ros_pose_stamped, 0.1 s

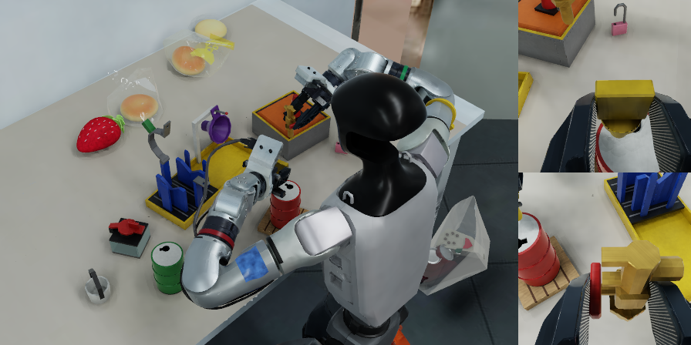R 306 -101 176, 13 84 -53, 99 -15 -1, 30. L 225 9 167, 25 -89 -39, -96 -27 1, 28. Camera -424 649 1089, 52 -47 -72, -67 -74 0
right_pose: {position: {x: 0.3064, y: -0.1009, z: 0.1756}, orientation: {x: -0.666, y: -0.567, z: -0.365, w: 0.318}}
right_gripper: {position: 0.0304}
left_pose: {position: {x: 0.2248, y: 0.0093, z: 0.1668}, orientation: {x: 0.666, y: -0.502, z: 0.438, w: 0.336}}
left_gripper: {position: 0.0276}

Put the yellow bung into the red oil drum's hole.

right_pose: {position: {x: 0.3064, y: -0.1008, z: 0.1758}, orientation: {x: -0.666, y: -0.567, z: -0.366, w: 0.319}}
right_gripper: {position: 0.0182}
left_pose: {position: {x: 0.2191, y: 0.0004, z: 0.1678}, orientation: {x: 0.659, y: -0.509, z: 0.434, w: 0.345}}
left_gripper: {position: 0.0163}
